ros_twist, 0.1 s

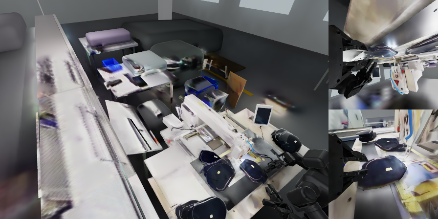R 277 -40 96, 24 66 -71, -24 -67 -70, 31. L 174 56 95, 77 -57 -29, 16 -26 95, 35. Camera 65 1183 1529, 66 -40 -64, -52 -85 0

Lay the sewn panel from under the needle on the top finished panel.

right_twist: {linear: {x: 0.001, y: -0.005, z: 0.002}, angular: {x: 0.00, y: 0.00, z: 0.00}}
right_gripper: {position: 0.030}
left_twist: {linear: {x: -0.031, y: -0.045, z: -0.036}, angular: {x: -0.11, y: 0.11, z: 0.00}}
left_gripper: {position: 0.034}
